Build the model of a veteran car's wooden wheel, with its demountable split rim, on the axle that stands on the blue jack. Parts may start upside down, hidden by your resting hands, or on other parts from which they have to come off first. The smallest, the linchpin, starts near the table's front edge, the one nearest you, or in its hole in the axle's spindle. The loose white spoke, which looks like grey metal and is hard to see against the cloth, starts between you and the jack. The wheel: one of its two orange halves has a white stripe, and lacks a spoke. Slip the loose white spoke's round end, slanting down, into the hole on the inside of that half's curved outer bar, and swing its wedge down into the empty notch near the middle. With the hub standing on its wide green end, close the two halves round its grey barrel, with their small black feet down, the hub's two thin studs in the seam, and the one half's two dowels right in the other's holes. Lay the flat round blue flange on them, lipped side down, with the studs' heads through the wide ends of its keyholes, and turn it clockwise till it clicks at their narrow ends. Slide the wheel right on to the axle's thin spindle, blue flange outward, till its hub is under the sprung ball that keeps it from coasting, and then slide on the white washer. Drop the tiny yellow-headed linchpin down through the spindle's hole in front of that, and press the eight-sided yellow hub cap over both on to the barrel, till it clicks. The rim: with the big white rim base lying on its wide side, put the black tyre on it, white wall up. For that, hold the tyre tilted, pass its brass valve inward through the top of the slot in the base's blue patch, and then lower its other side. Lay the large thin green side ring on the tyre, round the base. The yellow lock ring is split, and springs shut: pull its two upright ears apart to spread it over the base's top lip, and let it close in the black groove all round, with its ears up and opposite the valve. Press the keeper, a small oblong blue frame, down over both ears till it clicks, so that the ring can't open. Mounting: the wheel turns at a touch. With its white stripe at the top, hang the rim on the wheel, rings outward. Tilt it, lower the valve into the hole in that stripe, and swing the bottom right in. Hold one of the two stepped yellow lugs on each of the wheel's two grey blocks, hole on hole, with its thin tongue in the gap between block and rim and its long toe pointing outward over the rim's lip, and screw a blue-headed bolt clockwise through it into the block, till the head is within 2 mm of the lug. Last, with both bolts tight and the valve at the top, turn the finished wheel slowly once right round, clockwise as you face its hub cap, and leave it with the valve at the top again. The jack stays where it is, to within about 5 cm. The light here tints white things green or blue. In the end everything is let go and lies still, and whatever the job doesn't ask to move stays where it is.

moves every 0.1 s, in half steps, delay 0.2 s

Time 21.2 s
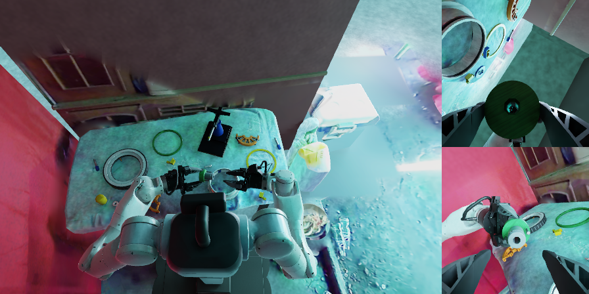C560 R505774370402514517522549584064e574769282 L480778375592517534496414551058e391760281

hold
R474506505492500501484
R455510511485500501484
R452508510488500502492
R467506508493500503500
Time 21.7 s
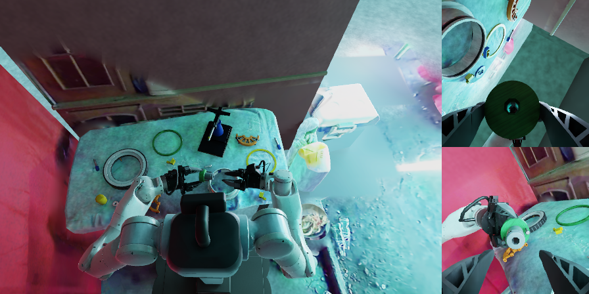C560 R502775371402514517522553582052e573770283 L480778375592517534496414551058e391760281

R474504505
R476504505
R478504504
R482502503e505500507
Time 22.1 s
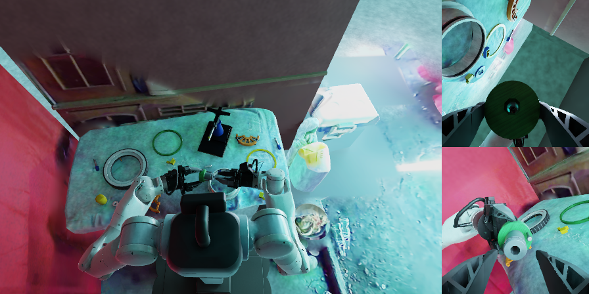C560 R496776372402514516521557580048e569772285 L480778375592517534496414551058e391760281

R486502503e508498505
R492502501
R492500501
R490500502
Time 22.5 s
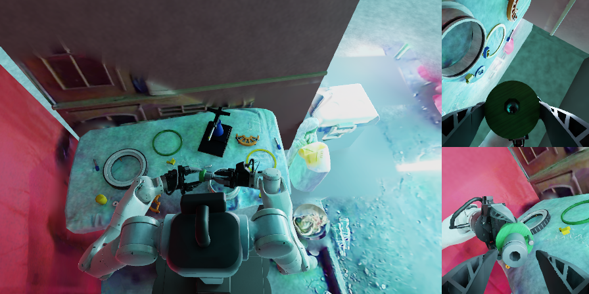C560 R492777373402514516521557579048e569772286 L480778375592517534496414551058e391760281

R488500502
R488502502
R494500502
Re508496503
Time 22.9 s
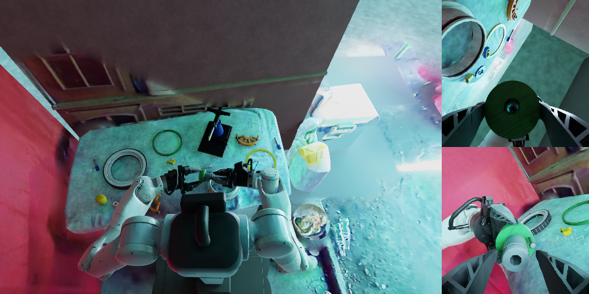C560 R490777373402514516521557580048e569773287 L480778375592517534496414551058e391760281

R501500502500500500470
R500500500500500500470
R498500501500500500483
R500500500500500500487
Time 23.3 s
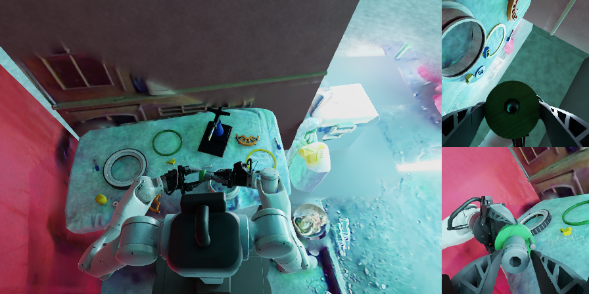C560 R490777373402514516521557579033e569772287 L480778375592517534497414551058e391760281

R500500500500500500487
R500500500500500500487
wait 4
L500500500500502500514
L500500500500502500512
L498502501498500501508
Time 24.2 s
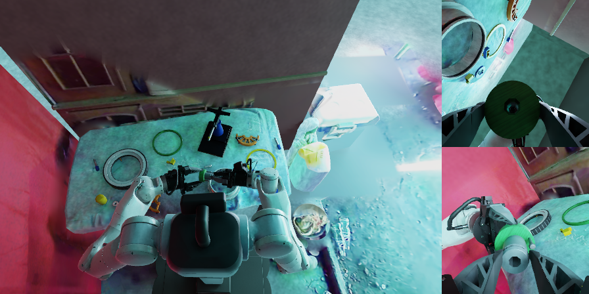C560 R490777373402514516521557579032e569773287 L480778375592517534497414551059e391760282

L498504501
hold
hold
L490498495
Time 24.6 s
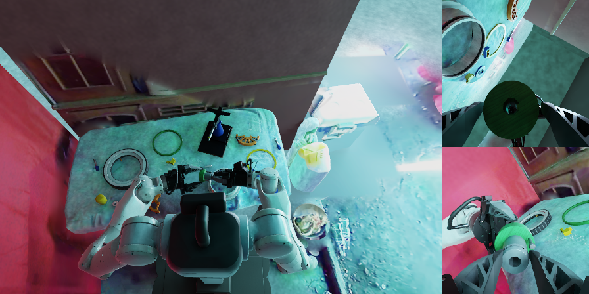C560 R489777373402514516521557579032e569772287 L480778375593517534497414551068e391760282

L480496493
L485498495
L487496494
L483496494
L481496494
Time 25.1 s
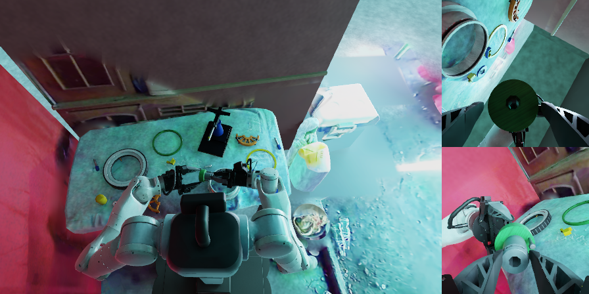C560 R489777373402514516521557579032e569772287 L477778374593517534497414552068e389758281

L483496494
L485496493
L490496495
L490496495
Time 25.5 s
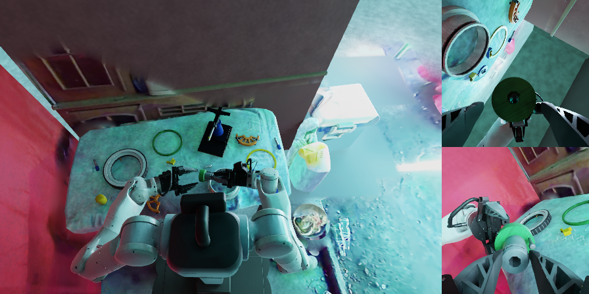C560 R489777373402514516521557579032e569772287 L474777373592517534497414552068e387755279

L488496496
L490496495e485482499
L490498497e484480502
L492500495
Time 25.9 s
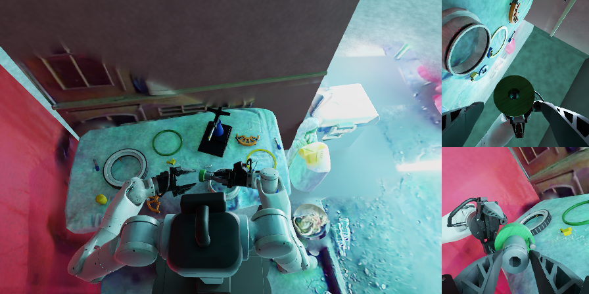C560 R489777373402514516521557579032e569772287 L472777372593517534497414552068e386754278

L493498494
L492498497
L493496498
L493498498
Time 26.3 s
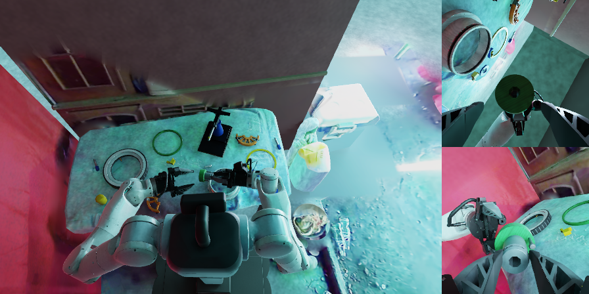C560 R489777373402514516521557579032e569772287 L470777371592517534497415552068e383750278

L493498498
L492498497e484480504
L492498497e483476506
L494502496
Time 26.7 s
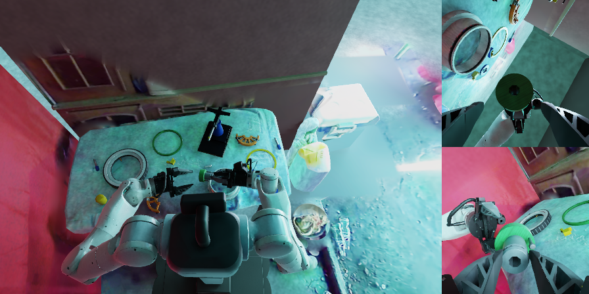C560 R489777373402514516521557579032e569772287 L469776371593517534497414552068e383749277

L494500496
L492498497
L493498498
hold
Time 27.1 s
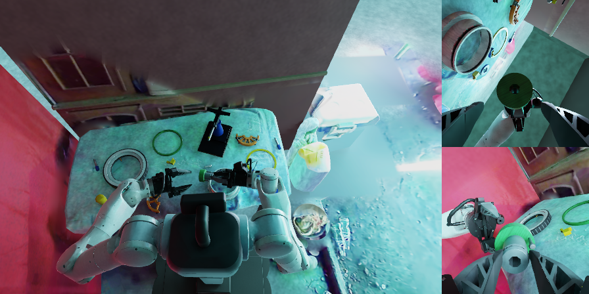C560 R489777373402514516521557579032e569772287 L467776370593517534497414552068e380746278

Le491490505
Le491490505
hold
hold
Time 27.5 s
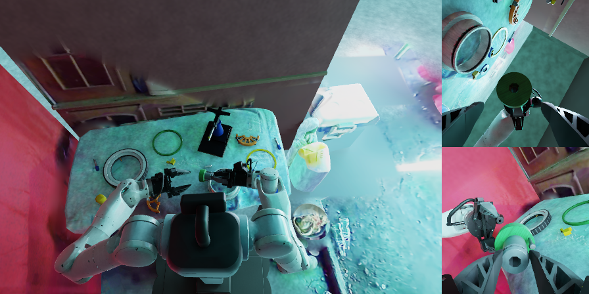C560 R489777373402514516521557579032e569772287 L466776370593517534497414552068e379744278

hold
L499500503503500501500e499498503
L497504503504502505500e496494506
L493510505509502512500e491488510
L486516508513504518500e488482513
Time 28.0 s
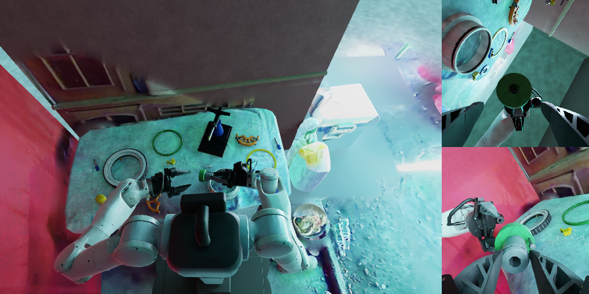C560 R489777373402514516521557579032e569772287 L466776370592517534497414551068e379744278

L483518511517506523500e485476516
L475520514521508526500e482470520
L470522516525508531500e480464520
L461520517528510534500e480458520
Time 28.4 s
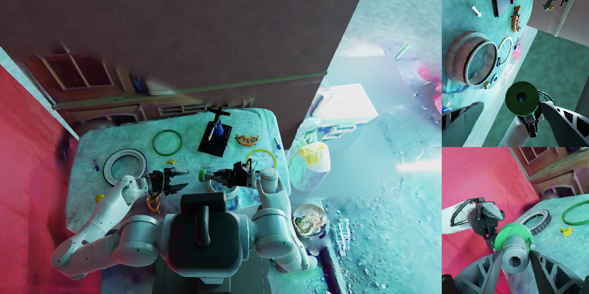C560 R489777373402514516521557579032e569772287 L463780372590527533512410541068e376740281

L457518516529514536500e481454522
L451516518530516540500e481450522
L445514519533518541500e482446520
L438510517533522541500e485442516
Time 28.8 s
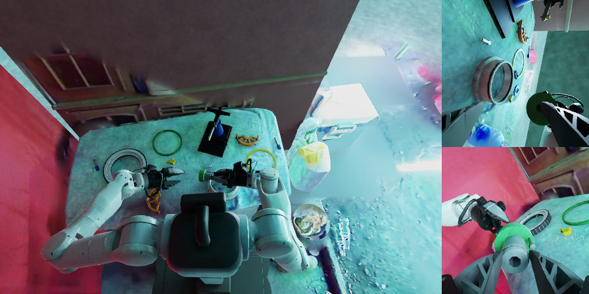C560 R489777373402514516521557579032e569772287 L456784375585542533535409523068e373732285

L431508515530522544500e486440514
L426504513530524544500e489436511
L424500507527528543500e492436507
L417498506523526545500e495436504
